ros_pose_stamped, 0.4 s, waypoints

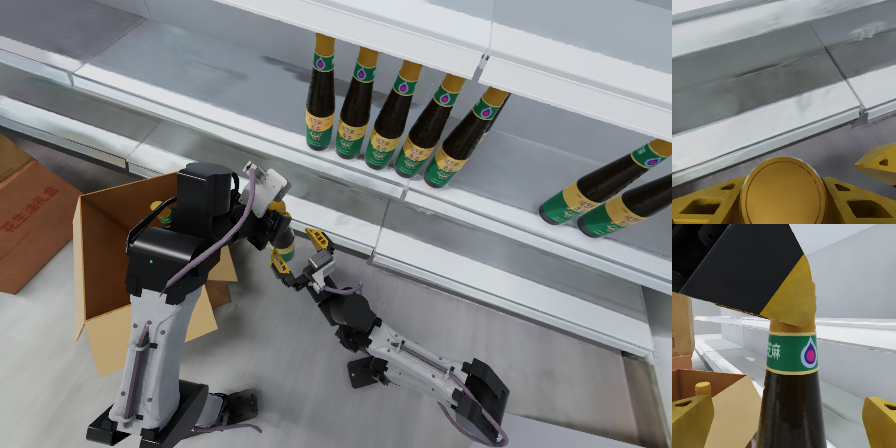R 293 -25 375, 86 39 33, 41 -91 0, 75. L 346 -3 428, 49 -63 -61, -79 -61 0, 33. Camera 65 -6 905, 43 -20 -88, -23 -97 11
right_pose: {position: {x: 0.2929, y: -0.0251, z: 0.3746}, orientation: {x: -0.567, y: -0.123, z: -0.796, w: 0.173}}
right_gripper: {position: 0.0751}
left_pose: {position: {x: 0.3463, y: -0.0026, z: 0.4279}, orientation: {x: 0.804, y: -0.395, z: 0.399, w: 0.196}}
left_gripper: {position: 0.0329}

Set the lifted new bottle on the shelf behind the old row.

right_pose: {position: {x: 0.2929, y: -0.0251, z: 0.3746}, orientation: {x: -0.568, y: -0.123, z: -0.795, w: 0.173}}
right_gripper: {position: 0.0757}
left_pose: {position: {x: 0.3057, y: -0.0088, z: 0.4491}, orientation: {x: 0.790, y: -0.394, z: 0.422, w: 0.206}}
left_gripper: {position: 0.0000}
